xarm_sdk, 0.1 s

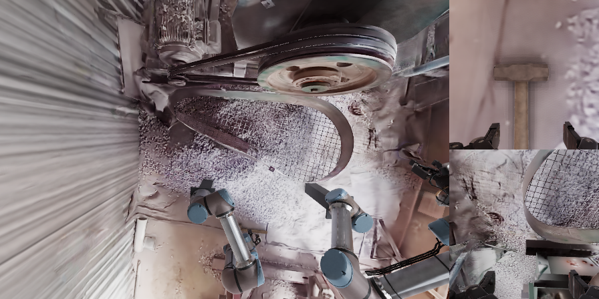R 376 -512 926, 47 0 -89, -1 100 -1, 87. L -442 77 111, 0 0 -100, 100 -5 0, 76. Camera 459 299 1734, -10 2 -100, 5 -100 -2
right.set_servo_cartesian([376.4, -512.0, 926.4, -179.5, 27.7, -179.2])
right.set_gripper_position(847)
left.set_servo_cartesian([-441.7, 76.9, 110.8, 179.9, -0.1, 87.3])
left.set_gripper_position(742)

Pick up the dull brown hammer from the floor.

left.set_servo_cartesian([-445.9, 73.9, 76.5, 179.9, -0.1, 86.4])
left.set_gripper_position(729)
